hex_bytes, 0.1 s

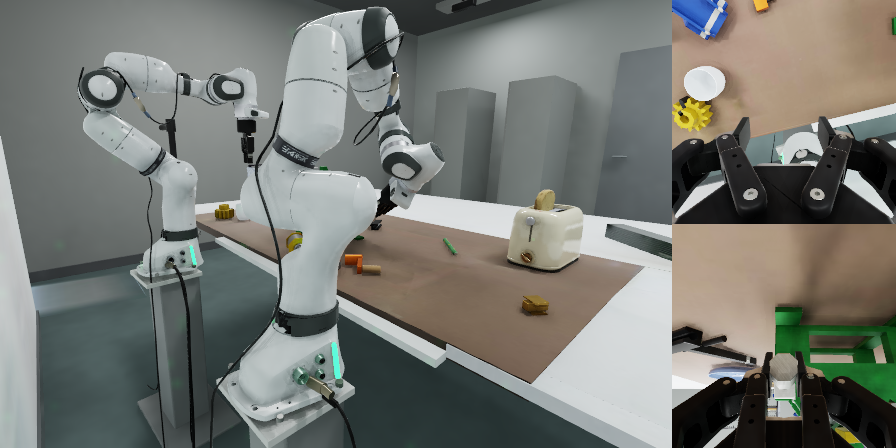R 120 241 1191, -49 69 54, -74 0 -68, 23. L -357 55 1420, -1 100 0, 41 0 -91, 67. Camera 327, 0 22 98, 100 0 0

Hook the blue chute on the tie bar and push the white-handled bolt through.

8227FF7D9800800800FFF80080080080080080038E
